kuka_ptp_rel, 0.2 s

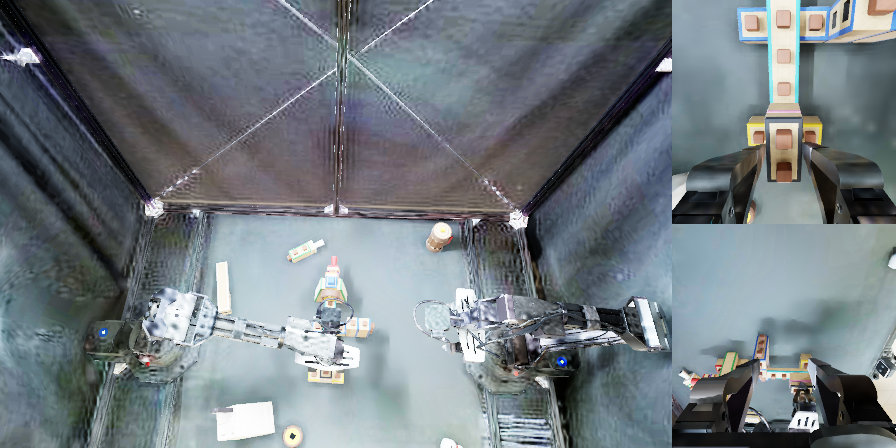R joints -1 -41 29 1 82 -1, -2 -258 268, -1 32 -95, -100 -1 0, 47. L joints -6 23 -8 0 75 -95, -55 14 99, 1 1 -100, -3 -100 -1, 30. Camera -220 6 1246, 44 0 -90, 3 -100 2

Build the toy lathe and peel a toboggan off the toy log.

R: PTP_REL {A1 -0.06, A2 0.10, A3 -0.02, A4 -0.02, A5 0.02, A6 -0.15}
R: GRIP(47.9)
L: PTP_REL {A1 0.01, A2 0.79, A3 0.35, A4 0.15, A5 -0.18, A6 0.06}
L: GRIP(0.0)
